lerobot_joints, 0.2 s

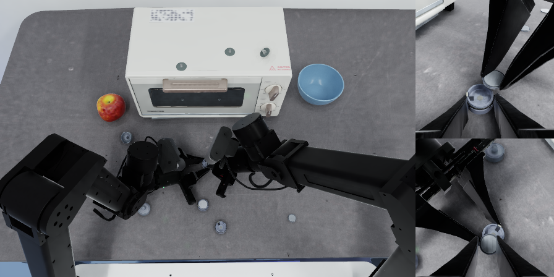R joints 40 104 53 -1 -17 -21, 300 8 40, 26 60 -76, 91 -42 -2, 18. L joints -28 115 31 54 33 19, 308 32 10, 38 -82 -43, -91 -42 0, 26. Camera 5 23 779, 44 0 -90, -2 -100 -1
{"right_j1.pos": 39.9, "right_j2.pos": 103.5, "right_j3.pos": 52.9, "right_j4.pos": -1.3, "right_j5.pos": -16.6, "right_j6.pos": -20.5, "right_grip.pos": 20, "left_j1.pos": -28.2, "left_j2.pos": 115.2, "left_j3.pos": 30.7, "left_j4.pos": 53.7, "left_j5.pos": 32.7, "left_j6.pos": 19.4, "left_grip.pos": 28}

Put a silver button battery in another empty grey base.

{"right_j1.pos": 39.9, "right_j2.pos": 103.8, "right_j3.pos": 53.0, "right_j4.pos": -0.2, "right_j5.pos": -16.0, "right_j6.pos": -20.5, "right_grip.pos": 15, "left_j1.pos": -28.3, "left_j2.pos": 116.1, "left_j3.pos": 30.6, "left_j4.pos": 54.9, "left_j5.pos": 32.2, "left_j6.pos": 19.0, "left_grip.pos": 23}
